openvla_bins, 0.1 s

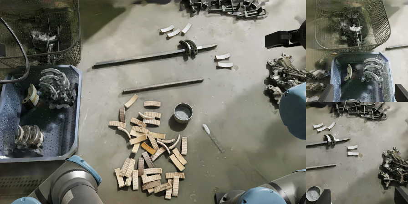R 330 -144 646, 0 -6 100, 100 -5 0, 88. L -408 -119 638, -2 -8 100, 100 -2 2, 87. Camera 950, -1 -42 -91

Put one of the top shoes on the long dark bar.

128 128 128 128 128 128 255 130 130 138 122 131 125 254
